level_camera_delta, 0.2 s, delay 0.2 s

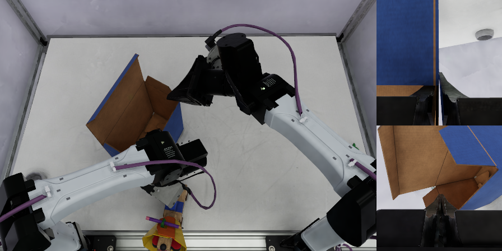R -44 592 359, -81 46 36, 51 86 5, 0. L -162 687 221, -41 87 27, -55 0 -84, 3. Camera 869, -1 91 42, 100 1 0

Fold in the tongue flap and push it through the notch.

R486501503512492494500 L498506504500497500497
